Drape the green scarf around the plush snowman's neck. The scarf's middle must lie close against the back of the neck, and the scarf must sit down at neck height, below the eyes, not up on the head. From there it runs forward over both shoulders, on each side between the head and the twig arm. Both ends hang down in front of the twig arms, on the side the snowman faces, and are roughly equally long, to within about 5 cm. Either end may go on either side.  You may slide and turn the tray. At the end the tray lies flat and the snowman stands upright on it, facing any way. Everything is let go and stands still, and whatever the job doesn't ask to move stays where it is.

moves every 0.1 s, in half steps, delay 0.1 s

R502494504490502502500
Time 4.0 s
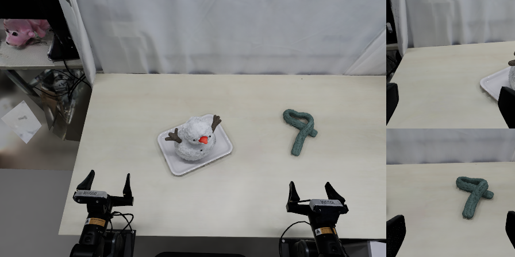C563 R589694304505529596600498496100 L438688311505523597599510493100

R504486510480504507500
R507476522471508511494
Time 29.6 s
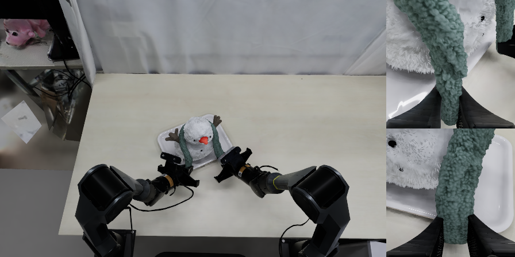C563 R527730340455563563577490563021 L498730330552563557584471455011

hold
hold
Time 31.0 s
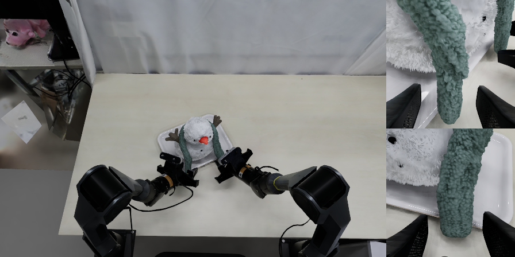C563 R529728338455563563577490563054 L497728329552563558585471455055

R536442448494498498500 L458442452494500504500
R534454450494498498500 L458454454494500504500
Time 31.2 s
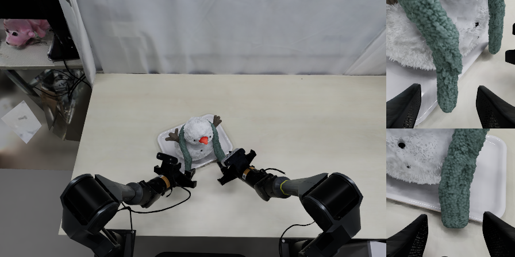C563 R531723334456564563576491564054 L494722326551564557585472456055

R528468461 L466472462494500502500
R521480471 L475482471
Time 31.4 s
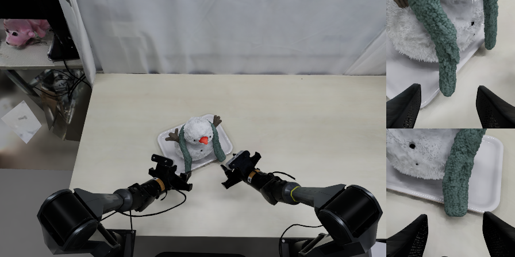C563 R534720330455565562576491565054 L490719322550566556585472456055

R517484479498502498500 L481486479
R513486483 L487488483
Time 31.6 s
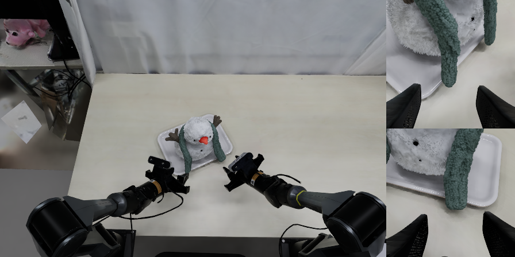C563 R535719329456565561576491564054 L489718320550566556585472456055

R511488485 L489488484498500502500
R511488485 L489490486
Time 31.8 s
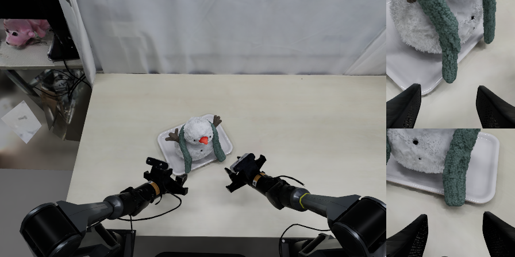C563 R536718328456566562577491564054 L488717319550566556586472456055

R511490485498500498500 L487490487
R509490486 L489490486
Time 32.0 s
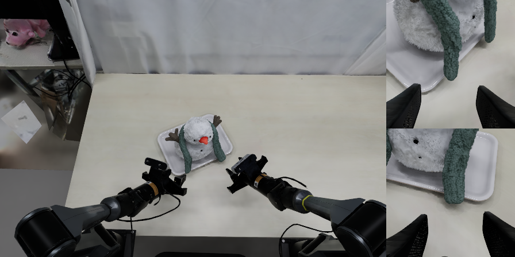C563 R537717327457566562577491564054 L487717318549567555586472457055

R508492490 L494492490
R504494494 L498496494
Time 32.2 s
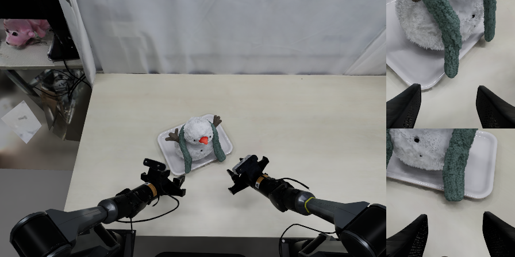C563 R538717326457566561577491564054 L486716318549567555586472457055

R502496498 L500498496
hold
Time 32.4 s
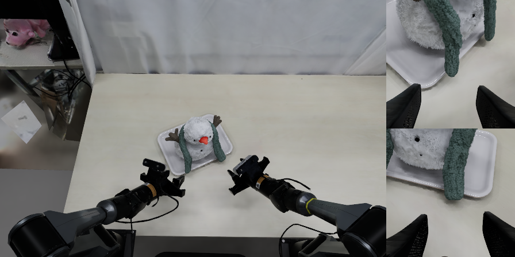C563 R538716326457566561577491564054 L486716317549567555586472457055

L500498496
L502496498
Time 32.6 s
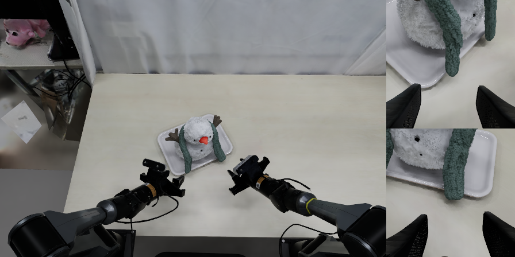C563 R538716325457566561577491564054 L486716317549567555586472457055

hold
hold
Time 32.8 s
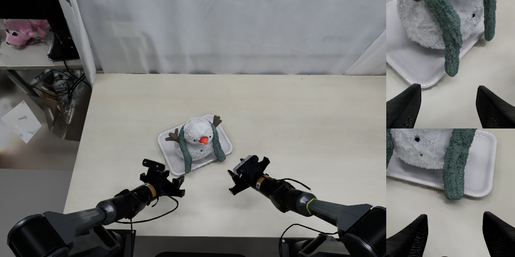C563 R538716325457567561577491564054 L486716317549567555586472457055

hold
hold
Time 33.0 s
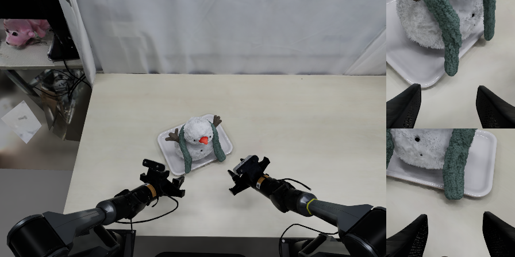C563 R538716325457567561577491564054 L486716317549567555586472457055

hold
hold
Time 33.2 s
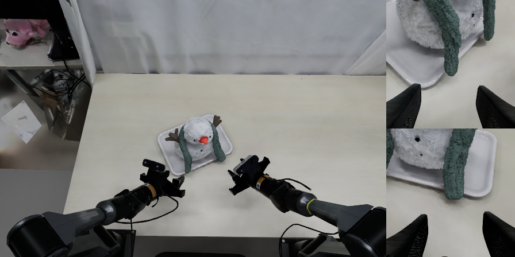C563 R538716325457567561577491564054 L486716317549567555586472457055

hold
hold
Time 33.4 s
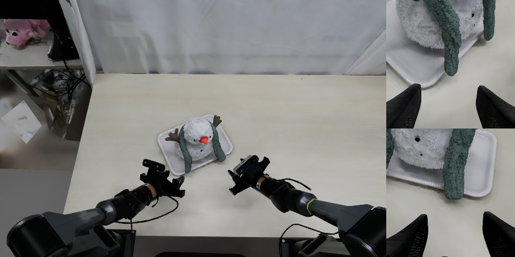C563 R538716325457567561577491564054 L486716317549567555586472457055

hold
hold
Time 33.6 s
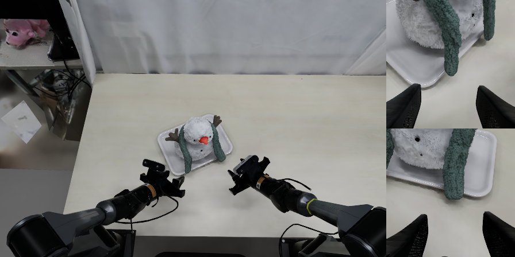C563 R538716325457567561577491564054 L486716317549567555586472457055

hold
hold
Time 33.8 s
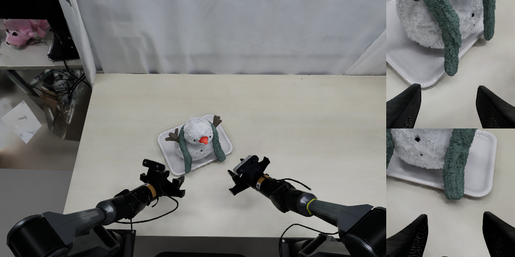C563 R538716325457567561576491564054 L486716317549567555586472457055

hold
hold
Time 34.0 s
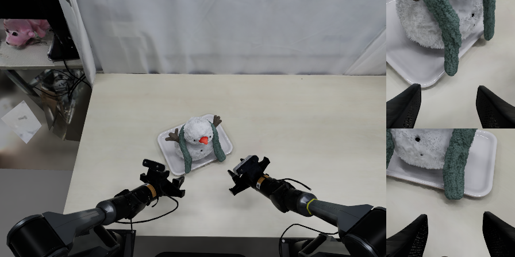C563 R538716325457567561576491564054 L486716317549567555586472457055

done
